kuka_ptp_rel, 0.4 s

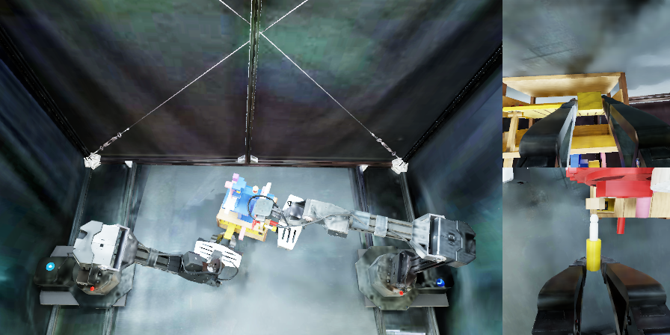R joints -17 -5 13 0 65 0, 105 -99 194, 7 25 -97, 96 -27 0, 13. L joints -4 18 29 62 51 59, 125 64 49, 67 -22 -71, 31 95 0, 24. Camera -214 21 1231, 45 -3 -89, 0 -100 3

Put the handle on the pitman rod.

R: PTP_REL {A1 -0.25, A2 1.01, A3 -1.21, A4 0.08, A5 0.21, A6 -0.26}
R: GRIP(0.0)
L: GRIP(12.6)
